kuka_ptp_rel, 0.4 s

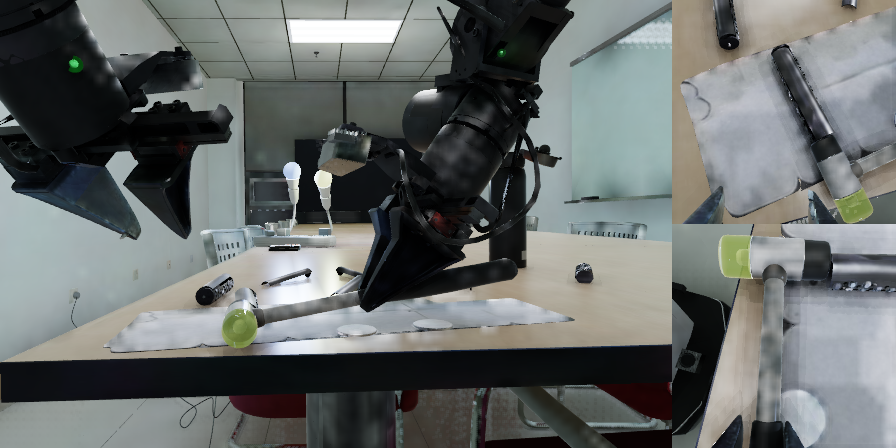R joints 27 111 76 -44 -35 -72, 301 -35 38, -15 59 -79, 97 22 -2, 17. L joints -46 69 38 -18 -23 -25, 264 127 92, 69 -15 -71, -20 -98 1, 38. Camera -46 -13 97, 100 2 -2, 2 -100 -1

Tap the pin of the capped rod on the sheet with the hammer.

R: PTP_REL {A1 0.33, A2 -2.15, A3 -2.50, A4 0.61, A5 0.06, A6 0.43}
R: GRIP(0.0)
L: GRIP(38.4)
